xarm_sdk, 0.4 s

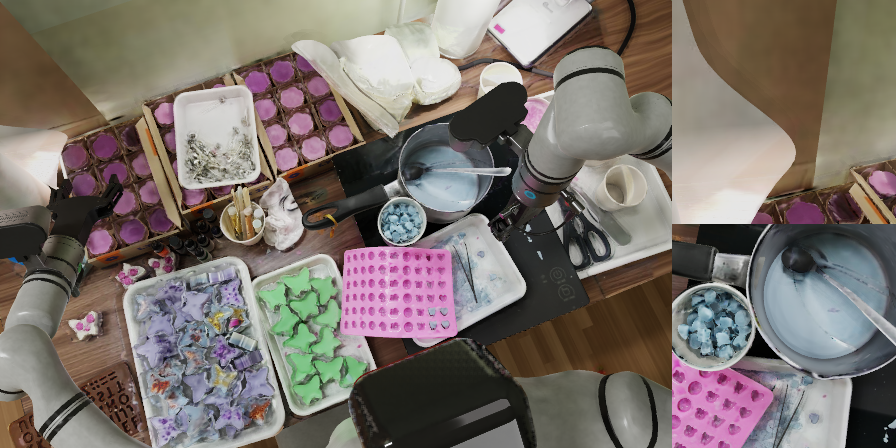R 221 -234 210, -13 -2 -99, 22 -98 -1, 24. L 523 309 136, 78 -24 -58, -28 -96 3, 66. Camera 133 59 1008, 22 -9 -97, -37 -93 0
right.set_servo_cartesian([221.1, -234.2, 210.4, -179.6, 7.7, 12.7])
right.set_gripper_position(316)
left.set_servo_cartesian([522.6, 309.4, 136.0, 177.4, -54.8, -14.2])
left.set_gripper_position(850)

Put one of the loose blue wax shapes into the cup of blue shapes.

right.set_servo_cartesian([201.7, -241.3, 188.8, -178.7, 4.5, 43.0])
right.set_gripper_position(309)
